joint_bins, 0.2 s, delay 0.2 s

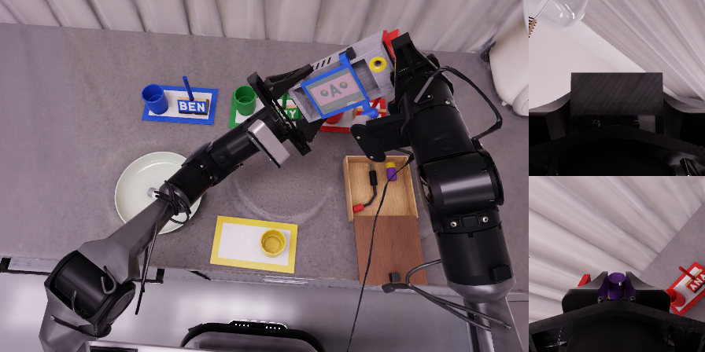R joints 18 93 -109 -27 46 -99, 474 -214 382, 94 -4 -33, -29 -59 -76, 21. L joints -30 125 -99 36 -51 12, 476 -96 304, 47 -79 40, 42 59 69, 70. Camera 152 -26 762, 35 1 -94, 5 -100 1

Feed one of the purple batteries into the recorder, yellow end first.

128 128 128 128 128 128 0 128 128 128 128 128 128 86
